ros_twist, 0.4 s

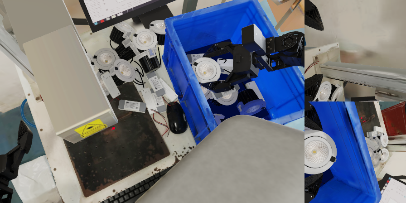R 382 -236 135, 43 61 -67, 84 -54 4, 88. L 481 339 151, 93 -25 -28, -25 -97 2, 92. Camera 157 41 817, 28 -14 -95, -44 -90 0

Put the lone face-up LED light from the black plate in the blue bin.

right_twist: {linear: {x: 0.001, y: 0.002, z: -0.016}, angular: {x: 0.00, y: 0.00, z: 0.00}}
right_gripper: {position: 0.070}
left_twist: {linear: {x: 0.000, y: 0.000, z: 0.000}, angular: {x: 0.00, y: 0.00, z: 0.00}}
left_gripper: {position: 0.092}
